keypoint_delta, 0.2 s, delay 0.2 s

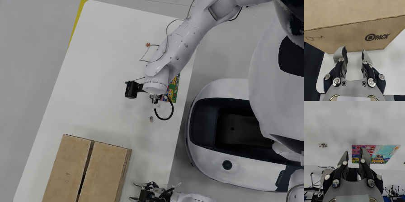R 19 934 246, 0 100 -2, 16 2 99, 29. L -63 855 -128, -90 38 20, 26 11 96, 41. Camera 968, 0 97 23, 100 0 0

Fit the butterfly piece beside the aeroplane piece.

R523475556500500483499501515 L500500500502501505499500496
